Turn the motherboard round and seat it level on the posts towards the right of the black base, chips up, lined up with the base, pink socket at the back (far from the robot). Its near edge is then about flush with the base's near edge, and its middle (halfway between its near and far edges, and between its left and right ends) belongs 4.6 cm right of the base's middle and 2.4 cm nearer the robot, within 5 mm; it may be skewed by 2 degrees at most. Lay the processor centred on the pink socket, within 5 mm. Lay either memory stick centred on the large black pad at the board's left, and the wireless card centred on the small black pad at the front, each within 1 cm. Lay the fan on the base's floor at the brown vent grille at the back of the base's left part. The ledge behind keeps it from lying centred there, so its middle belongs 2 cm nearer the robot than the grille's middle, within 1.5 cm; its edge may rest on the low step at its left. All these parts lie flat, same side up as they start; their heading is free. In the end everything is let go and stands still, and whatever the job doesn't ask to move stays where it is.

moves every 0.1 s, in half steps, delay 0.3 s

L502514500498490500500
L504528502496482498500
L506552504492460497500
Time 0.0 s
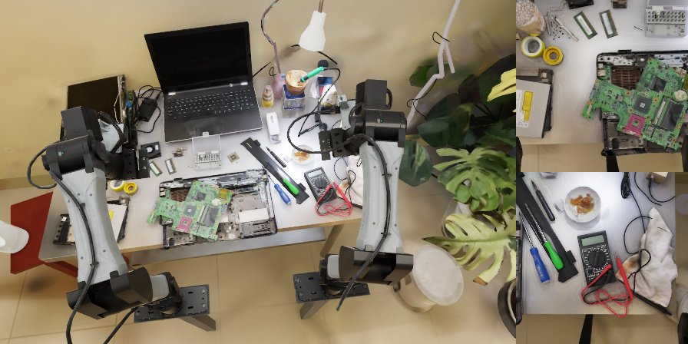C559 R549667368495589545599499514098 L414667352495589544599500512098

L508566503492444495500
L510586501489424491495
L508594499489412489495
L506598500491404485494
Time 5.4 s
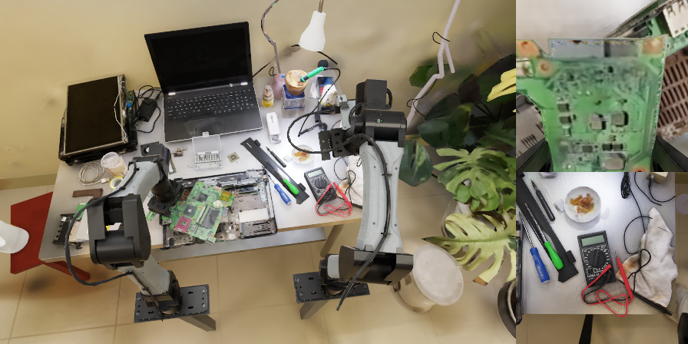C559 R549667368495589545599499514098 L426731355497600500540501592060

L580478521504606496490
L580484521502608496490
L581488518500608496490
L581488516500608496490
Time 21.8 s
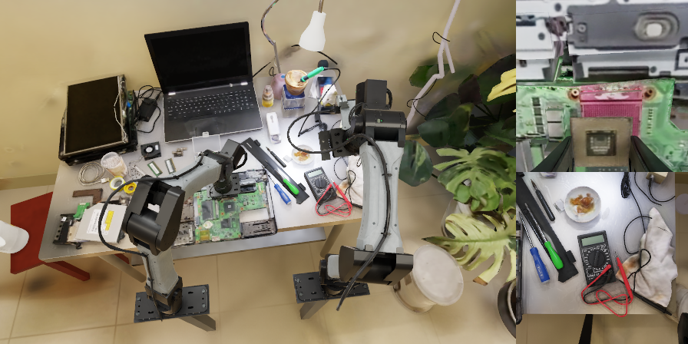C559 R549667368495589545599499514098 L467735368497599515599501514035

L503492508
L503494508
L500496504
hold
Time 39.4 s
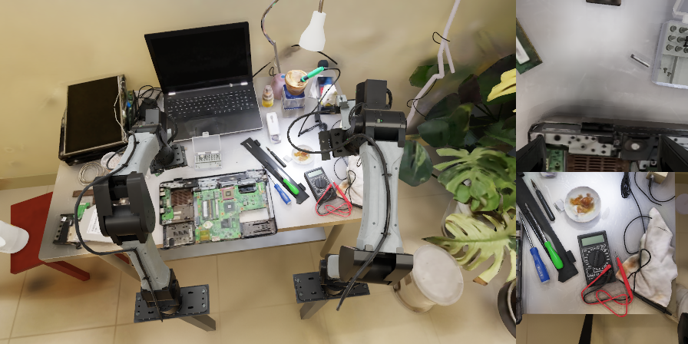C559 R549667368495589545599499514098 L422722390498597524597496525072

L401498597506496506500
L410500588506498506500
L434516563504498504500
L451532546502500502500
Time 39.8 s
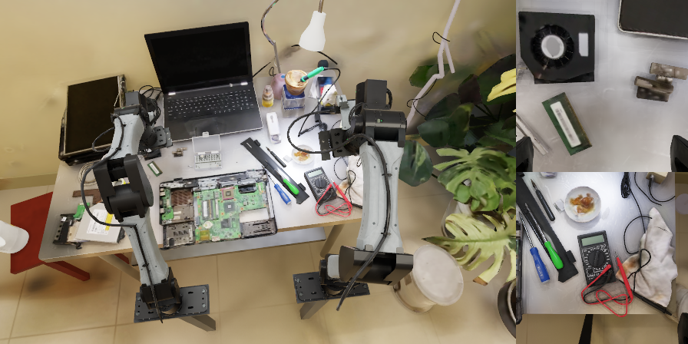C559 R549667368495589545599499514098 L404723409495596526596498529084

L471536518
L482534507496502500500
L488516503
L490504503
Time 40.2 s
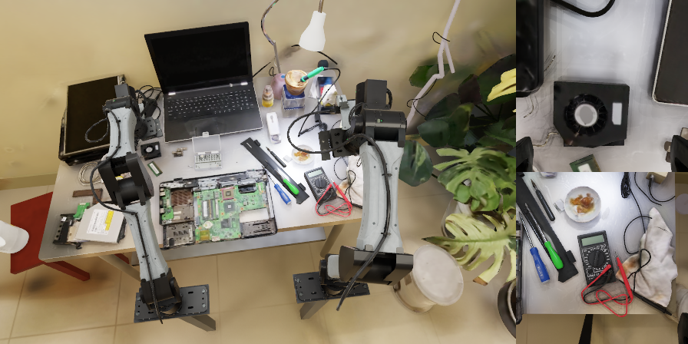C559 R549667368495589545599499514098 L394727420493596527595498531084

L490498501
L490494499
L490496499
L490496499
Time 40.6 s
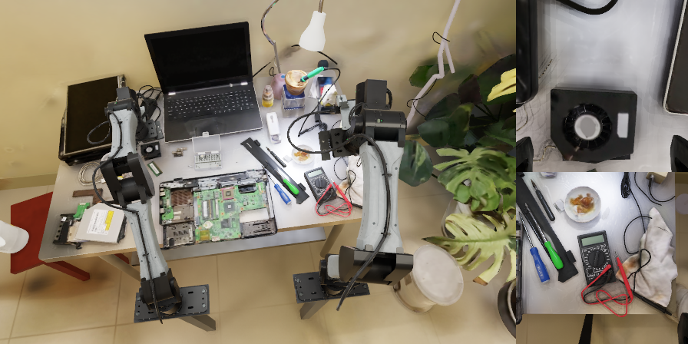C559 R549667368495589545599499514098 L394731420493596526595499530085

L492496499
L494500500
hold
hold
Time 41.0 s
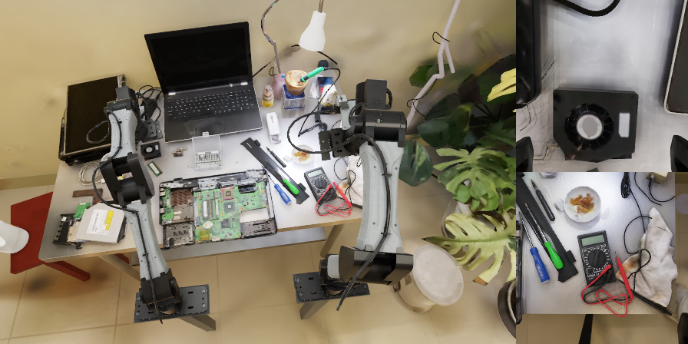C559 R549667368495589545599499514098 L393730420493596526595499530085

hold
hold
hold
hold
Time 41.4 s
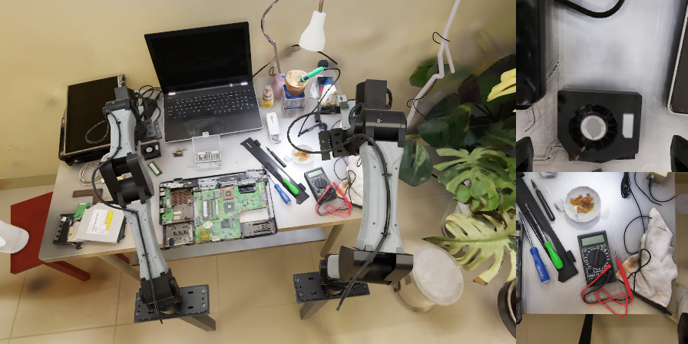C559 R549667368495589545599499514098 L393730420493596526595499530085

L500510496498502500500
L498520494496506498500
L497536490492508497500
L499550488490508497500
L501550488490506497500
L505540490492504497500
L507536491492502497500
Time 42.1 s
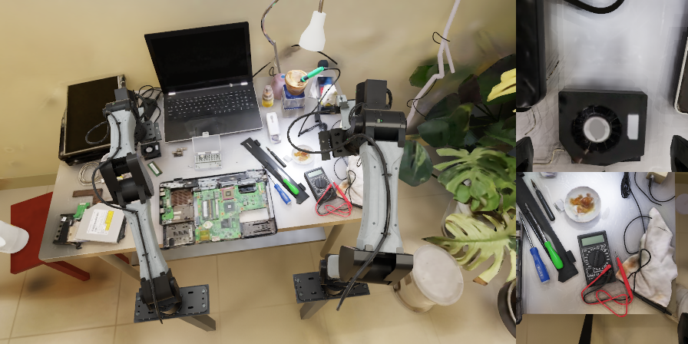C559 R549667368495589545599499514098 L392733420493597524596500528085

L507536491492502497500
L507530491494502496500
L506516494
L506506496
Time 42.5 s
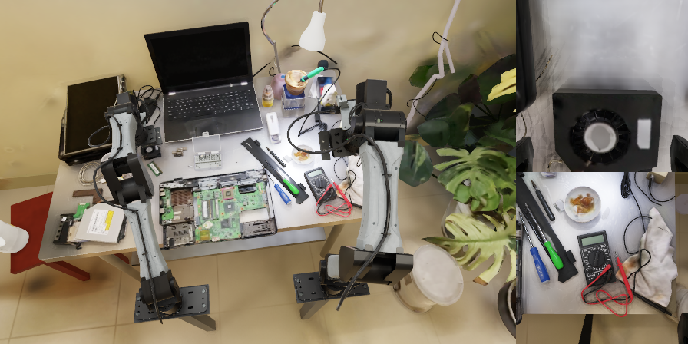C559 R549667368495589545599499514098 L392738419494598520596500526085

L506508496
L506508496
L506508494
L506508494
L506508494
L506500496
L504496500
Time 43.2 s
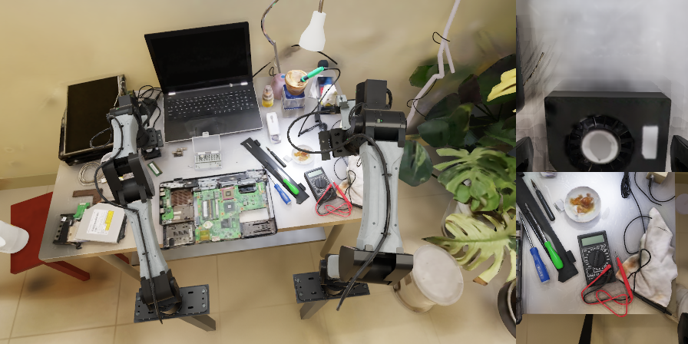C559 R549667368495589545599499514098 L392741418495598519597500526085

L502492500
L502490502
L502490502
L502492502
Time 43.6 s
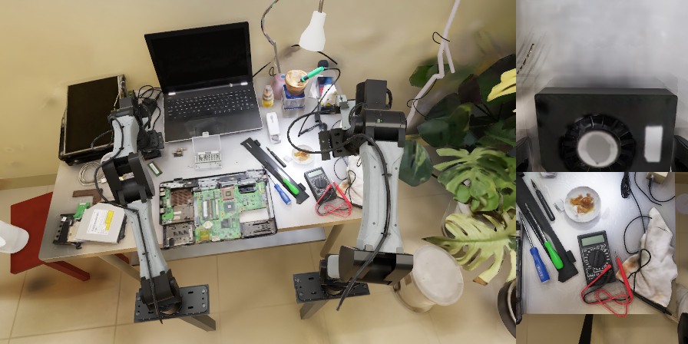C559 R549667368495589545599499514098 L392743417496598517597500526085

L502492502
L502492502
L502492502
L502492502
L500492500500500500460
L500492500500500500460
L498492500500500500460
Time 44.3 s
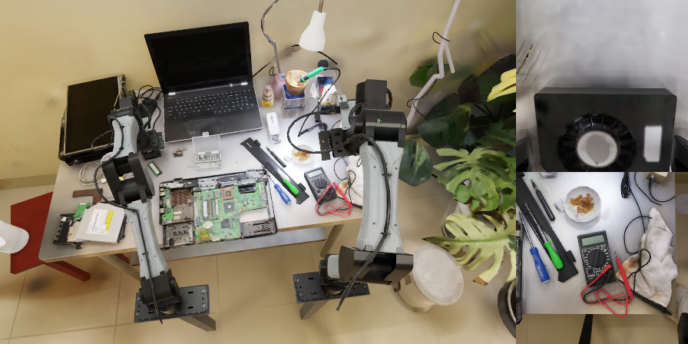C559 R549667368495589545599499514098 L392743417496598518597499526085

L498492502500500502460
L498492504502500502460
L496492506
L496492504
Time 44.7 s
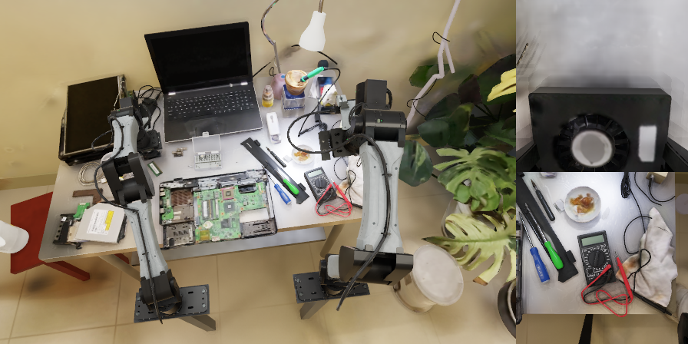C559 R549667368495589545599499514098 L393743417496598517597499526069

L496470506508500503490
L496448504510500503490
L496402502514500505490
L498372498514500505490
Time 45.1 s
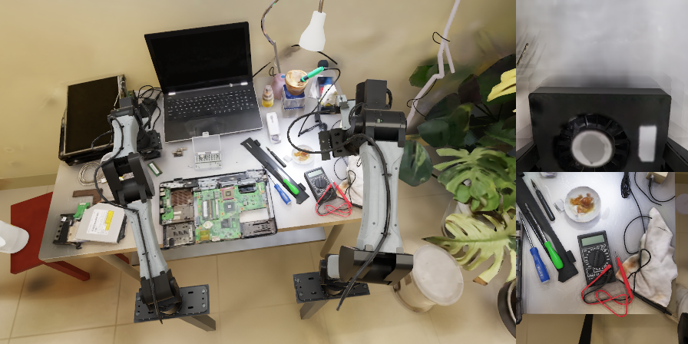C559 R549667368495589545599499514098 L393742417497598517597499526069

L522382466510502503490
L542400443510504503490
L571452399504506502490
L592498377500508500490
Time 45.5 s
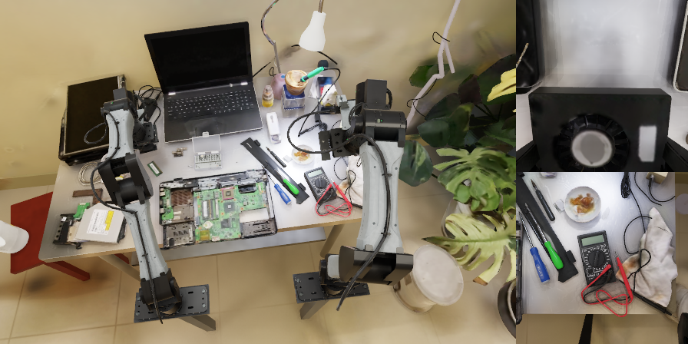C559 R549667368495589545599499514098 L393728417495597523597499525069

L609536360492510497490
L608550356490508497490
L600546359492506497490
L596540359494506498490
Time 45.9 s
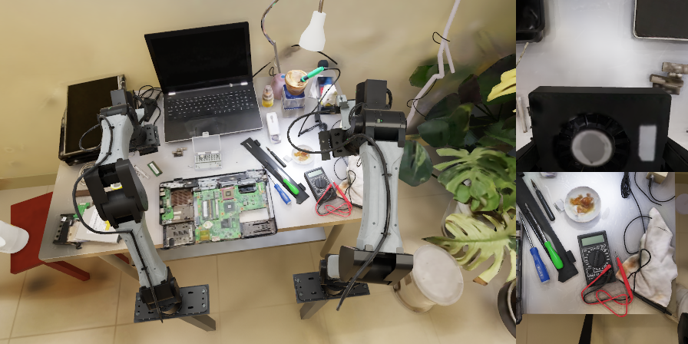C559 R549667368495589545599499514098 L403716402494595530598499521069

L587536372494504498490
L580538382492502499490
L554558414490498501490
L534576438488496501490
